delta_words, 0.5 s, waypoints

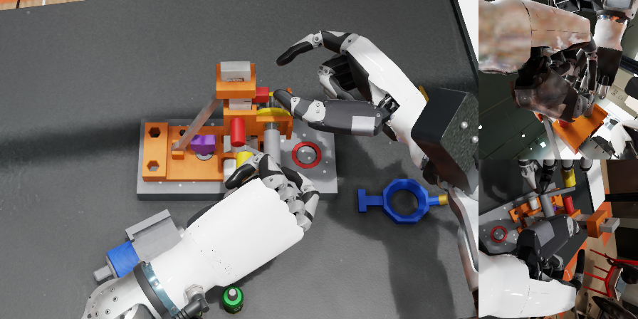R 41 576 328, -98 16 10, 9 -3 99, 29, tips 11 83 183, 0 127 183, -11 82 116, -28 85 117, -46 87 119. L 40 629 256, 30 36 88, -88 47 10, 6, tips 6 -91 180, -4 -115 176, -16 -83 118, -33 -83 117, -51 -87 118. Camera 769, 0 92 39, 100 0 0

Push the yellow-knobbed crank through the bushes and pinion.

R open 7t500500500i500499500 L left 3 up 3 away 12 tipaway 1 ccw 1 close 1t500500500i500500500
